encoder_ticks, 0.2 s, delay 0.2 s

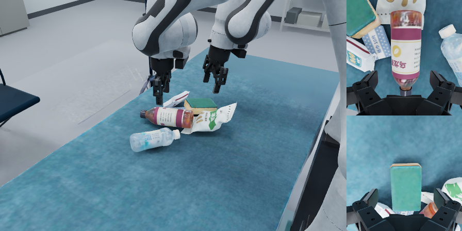R joints 0 5 9 -147 17 160 82, 478 -169 105, 13 14 -98, -73 69 1, 85. L joints -15 28 -9 -107 6 135 92, 586 -7 113, 1 0 -100, -27 96 0, 80. Camera 123 743 621, 41 -72 -55, -87 -49 0
2052,2106,2150,377,2243,3864,2977,85,1875,2369,1945,830,2113,3585,3095,80

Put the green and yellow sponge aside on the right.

2052,2108,2150,378,2243,3864,2977,85,1875,2377,1943,839,2117,3577,3096,80
